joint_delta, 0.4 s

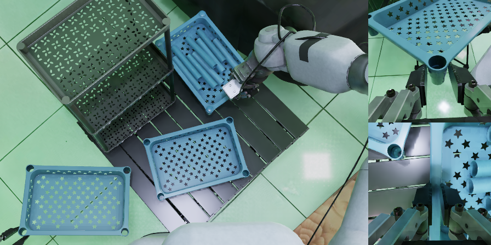R joints 34 68 -112 76 36 6 -39, 485 -97 112, -4 22 -97, 81 58 10, 12. L joints 142 -51 -77 -91 -36 -28 66, 94 458 191, 53 -55 -64, -71 -70 1, 24. Camera 103 47 1340, 24 0 -97, -1 -100 0

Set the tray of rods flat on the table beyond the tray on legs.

R444526495399476575491488 L500500500500500500500476
